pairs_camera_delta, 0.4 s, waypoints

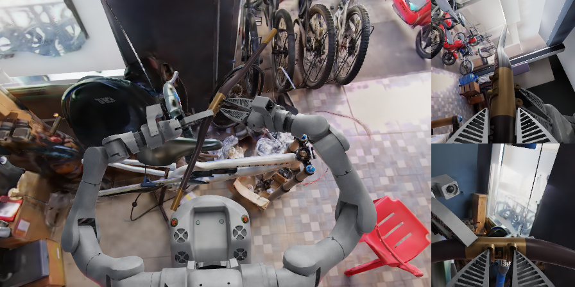R 36 -133 1063, -78 -28 55, 47 -85 23, 28. L -28 -103 1070, 90 -35 26, 22 -15 -96, 35. Camera 2434, 1 -42 -91

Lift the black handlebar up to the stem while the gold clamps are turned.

R: position x=+3 y=+3 z=-3 rotation rx=-0.3 ry=-0.5 rz=-0.1 grip=-1 | L: position x=+0 y=+0 z=+0 rotation rx=+0.0 ry=-0.1 rz=-0.1 grip=-35
